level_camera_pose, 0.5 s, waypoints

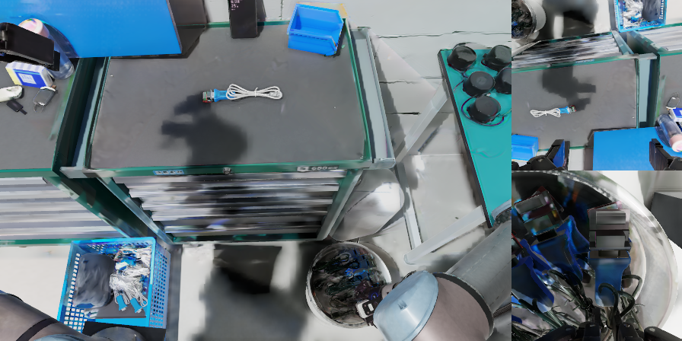R 279 1284 116, -50 86 -1, -9 -7 -99, 14. L -311 335 326, 7 88 48, -99 1 12, 88. Camera 751, -3 90 44, 100 4 0
R570821279450586499491493401014 L422584332507588548401501512088

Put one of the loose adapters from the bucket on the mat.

R591785295466592482492478403000
